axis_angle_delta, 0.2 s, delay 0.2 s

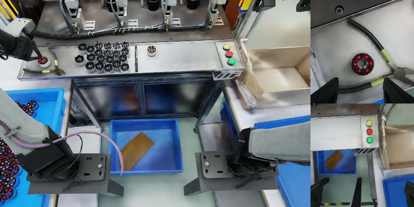R 272 -272 311, 46 1 -89, 0 -100 -1, 90. L 372 416 71, 38 -14 -91, -30 -95 2, 49. Camera -96 1 557, 48 -2 -88, -2 -100 1

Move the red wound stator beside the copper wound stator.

right position: 0.0 0.0 0.0
left position: 1.0 -0.4 -4.3; rotation: 0.78 -0.62 0.09 0.6; gripper: 4.9
